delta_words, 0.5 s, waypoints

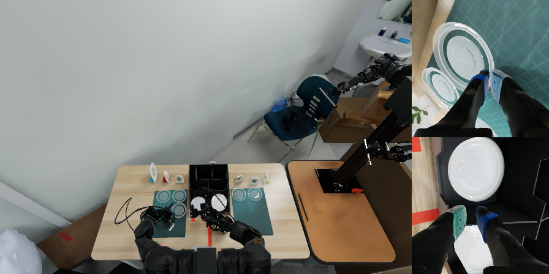R -42 1152 434, -24 82 51, -4 -54 84, 10. L -233 1223 423, 45 84 30, -64 54 -55, 2. Camera 1241, -2 76 65, 100 2 0

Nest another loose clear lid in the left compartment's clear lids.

R right 140 up 20 away 10 tipaway 3 cw 16 tipleft 3 open 7 L up 50 near 10 tipnear 1 ccw 1 tipleft 1 close 2
